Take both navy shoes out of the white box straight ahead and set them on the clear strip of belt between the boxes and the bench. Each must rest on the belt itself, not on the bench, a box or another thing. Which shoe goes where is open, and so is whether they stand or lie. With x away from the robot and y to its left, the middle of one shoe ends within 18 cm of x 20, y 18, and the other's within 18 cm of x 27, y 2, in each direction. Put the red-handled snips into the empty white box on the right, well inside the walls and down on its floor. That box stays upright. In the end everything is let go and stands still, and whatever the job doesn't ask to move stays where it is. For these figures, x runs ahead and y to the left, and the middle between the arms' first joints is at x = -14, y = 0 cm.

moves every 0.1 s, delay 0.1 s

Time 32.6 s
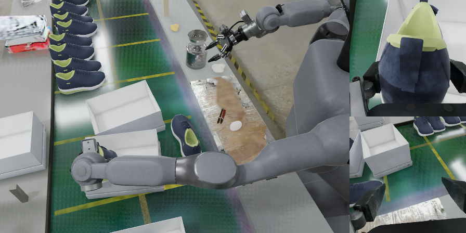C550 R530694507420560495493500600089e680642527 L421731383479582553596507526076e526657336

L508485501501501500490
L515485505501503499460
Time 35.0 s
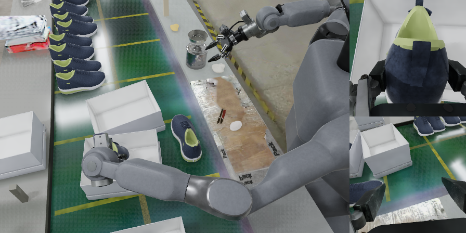C550 R530694507420560495493500600089e680642527 L435725385486582555598502520068e532659318

L500508501500500500521
L500504501500500500521
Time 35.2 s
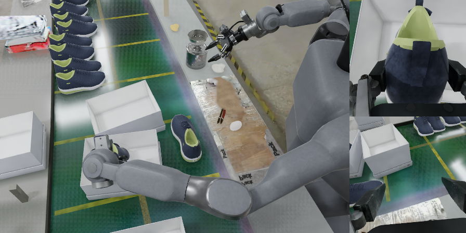C550 R530694507420560495493500600089e680642527 L435726385487582555598502520068e532660318

L500502500500500500519
L501503500499500500508
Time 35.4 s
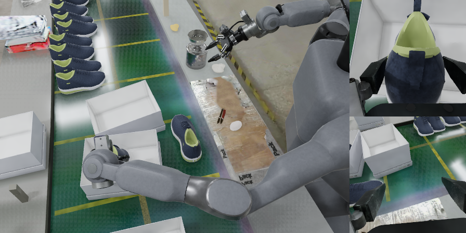C550 R530694507420560495493500600089e680642527 L435726385486582556598502520084e532660318

L501503500
L501504499
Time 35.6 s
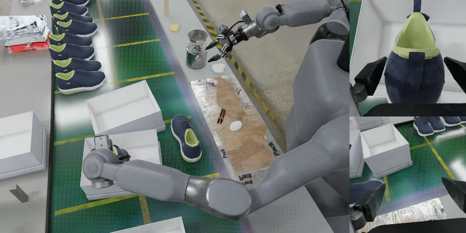C550 R530694507420560495493500600089e680642527 L435726385486582555598503520087e532660318

L501504499
L501503499
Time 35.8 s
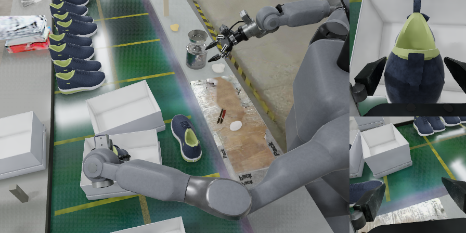C550 R530694507420560495493500600089e680642527 L435726385486582555598503520087e532660318

L501502499
hold
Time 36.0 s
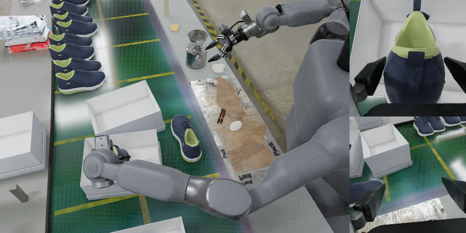C550 R530694507420560495493500600089e680642527 L435727385486582555598503520087e532660318

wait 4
L499502501501501499500
L499503503502502497500
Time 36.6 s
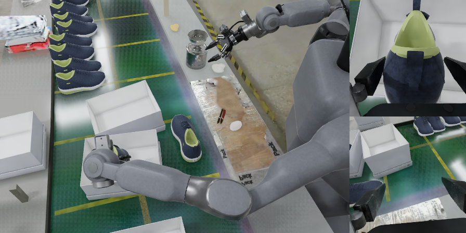C550 R530694507420560495493500600089e680642527 L436727385487582555598502520087e532660319

L498503504503503496500
L496501504503503497500
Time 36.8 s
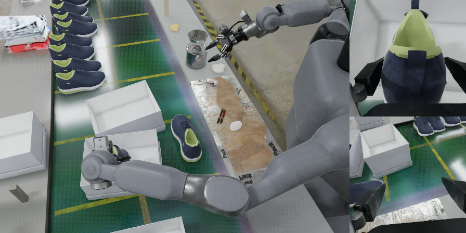C550 R530694507420560495493500600089e680642527 L436728386490582557598500518087e530660322

L496501500501501498460
L498500499500499499460
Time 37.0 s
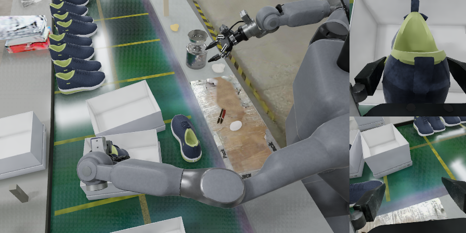C550 R530694507420560495493500600089e680642527 L435729387493581558599498515083e529659326

L499499499500500500460
L500499500500500500460
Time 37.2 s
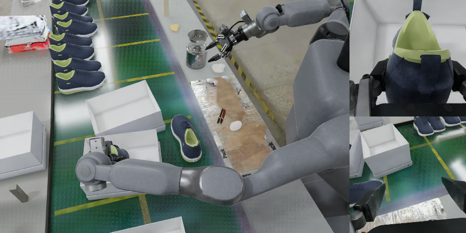C550 R530694507420560495493500600089e680642527 L435729386493581558599497516066e528659327

L499499500500500500460
L499499501500500500460
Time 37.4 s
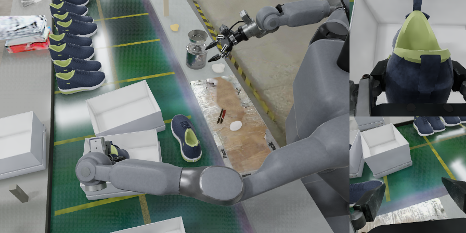C550 R530694507420560495493500600089e680642527 L435729386493581558599497516066e528659327

hold
hold
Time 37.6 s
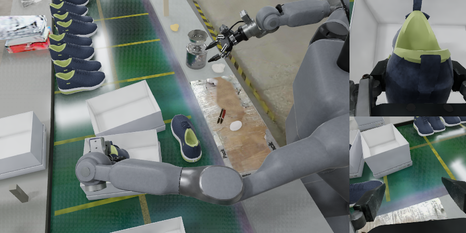C550 R530694507420560495493500600089e680642527 L435729386493581558599497516066e528659327

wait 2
L500493499
L500487498
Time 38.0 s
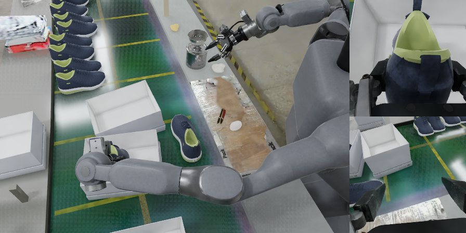C550 R530694507420560495493500600089e680642527 L435729386493581558599497516066e528659327

L504472494502501501490
L507461490504501501490
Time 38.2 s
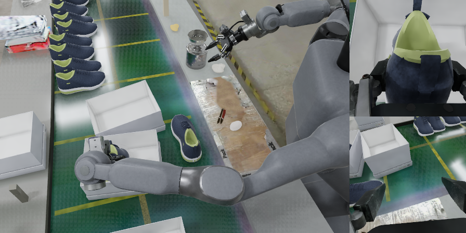C550 R530694507420560495493500600089e680642527 L435726386493581558599497516066e529658325

L516457485510501502490
L526460484514502503490
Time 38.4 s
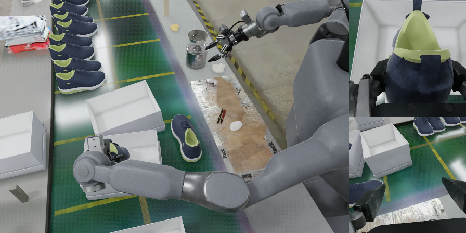C550 R530694507420560495493500600089e680642527 L437718383493579561599497516066e531657318

L539465477519504503490
L547464476523505503490e544511440
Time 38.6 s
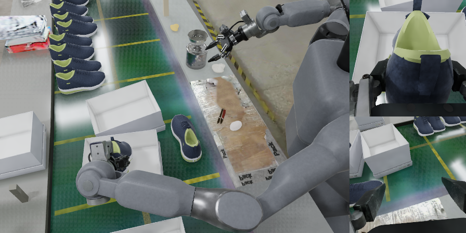C550 R530694507420560495493500600089e680642527 L443710378492571570599497514066e537658307

L552466473522504503490e550509442
L556471473520504503490
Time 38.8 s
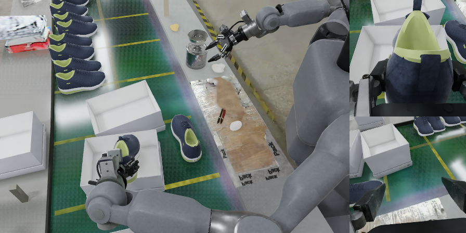C550 R530694507420560495493500600089e680642527 L453702373492558581599497511066e547661295

L563480479518504503490
L567487482514503503490
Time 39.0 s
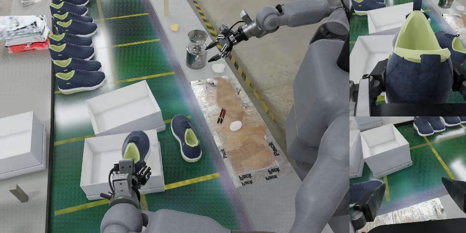C550 R530694507420560495493500600089e680642527 L464696368493545589600499509066e558662285

L570497486509503501490
L572502491507503501490
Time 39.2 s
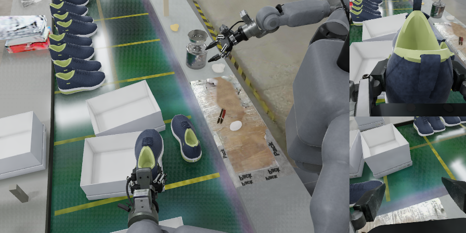C550 R530694507420560495493500600089e680642527 L477694363493537593600500508066e570661276

L569508494505502500490
L566512495503502499490
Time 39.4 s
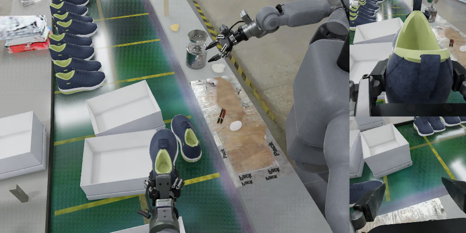C550 R530694507420560495493500600089e680642527 L490694361493532595600501507066e582655270

L553513498502502499490
L541513499
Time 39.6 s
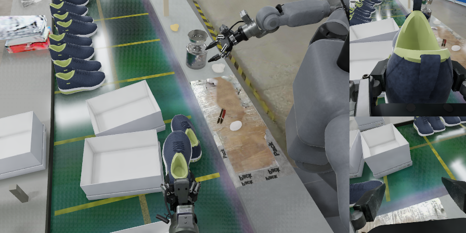C550 R530694507420560495493500600089e680642527 L502697360494530595600501506066e590648267

L533513499502501499490
L530514497
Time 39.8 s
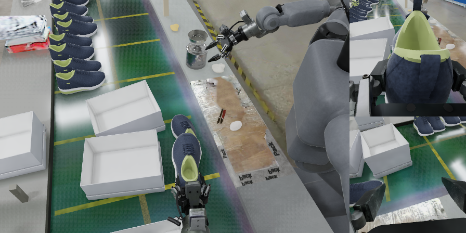C550 R530694507420560495493500600089e680642527 L509699360494529595600501506066e594643265

L535525496501501499490
L539532494502501500490
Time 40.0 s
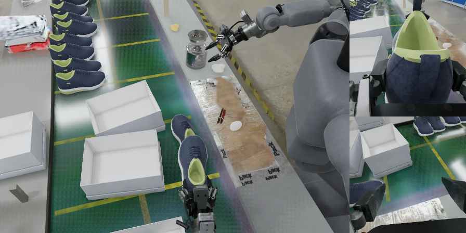C550 R530694507420560495493500600089e680642527 L515703359494528596600501505066e596639265

L538545493
L532552493
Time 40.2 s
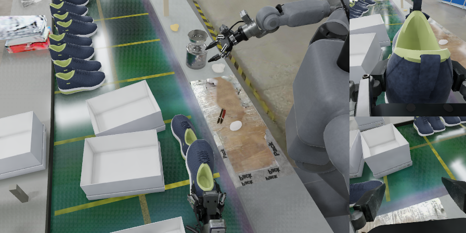C550 R530694507420560495493500600089e680642527 L522710357495527596600502505066e597637265

L526555493
L524556492
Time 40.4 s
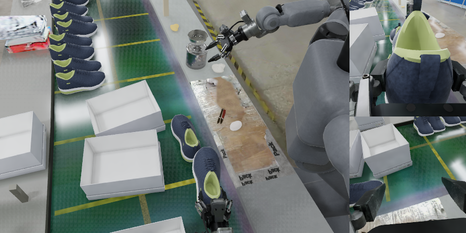C550 R530694507420560495493500600089e680642527 L528721356495527596600502504066e596639265

L517551493
L512547495
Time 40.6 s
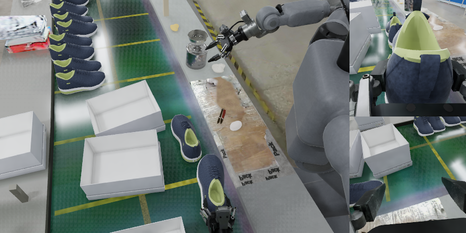C550 R530694507420560495493500600089e680642527 L533732355496527596600501504066e595644265

L504538497
L501532498e501529504
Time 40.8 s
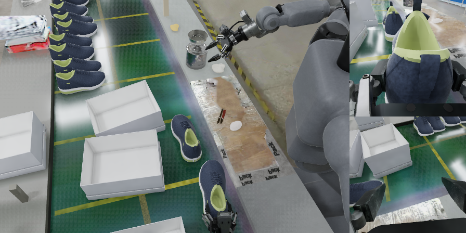C550 R530694507420560495493500600089e680642527 L535741354496527596600501504066e593649266

L499521499e504522503
L498512499
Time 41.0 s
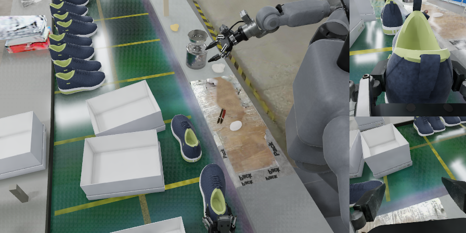C550 R530694507420560495493500600089e680642527 L535747354496527596600500504066e593654267

L498504499
hold
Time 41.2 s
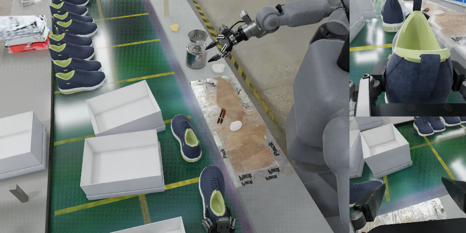C550 R530694507420560495493500600089e680642527 L535749354495527596600500505066e593657267

hold
hold
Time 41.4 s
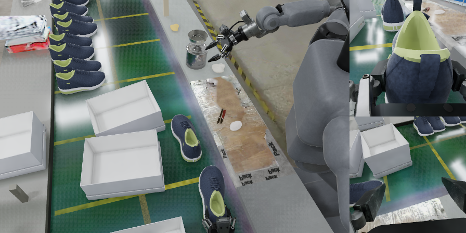C550 R530694507420560495493500600089e680642527 L535749354495527596600500505066e593657267

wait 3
L500499500500500500523
L501499500500500500523
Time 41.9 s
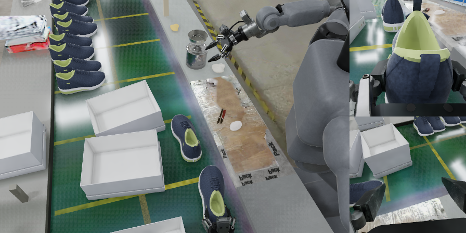C550 R530694507420560495493500600089e680642527 L534749354495527596600500505067e593657267

L501499500500500500520
L501501498500500500508
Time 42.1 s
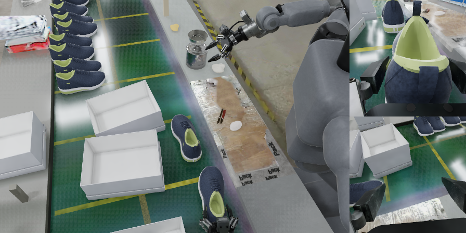C550 R530694507420560495493500600089e680642527 L534748354495527596600501505083e593657267

L501495494
L501491490
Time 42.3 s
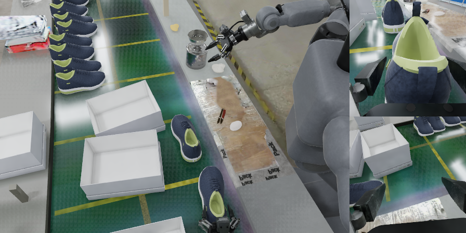C550 R530694507420560495493500600089e680642527 L534748354495526596600501505087e593656267

L501477483
L502465479
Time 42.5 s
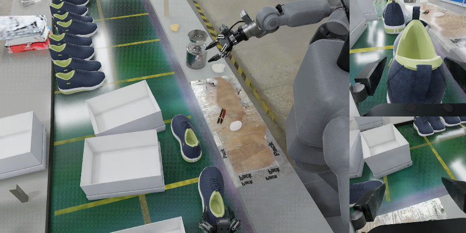C550 R530694507420560495493500600089e680642527 L535745351495526596600500505087e594653266

L501468481
L502476488
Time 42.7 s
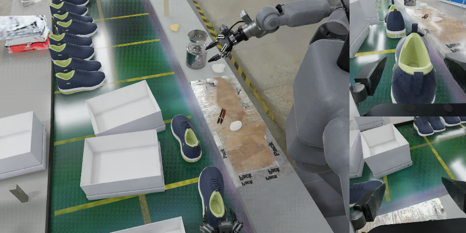C550 R530694507420560495493500600089e680642527 L534738347495527596600501505087e595647265

L502482494
L501485494
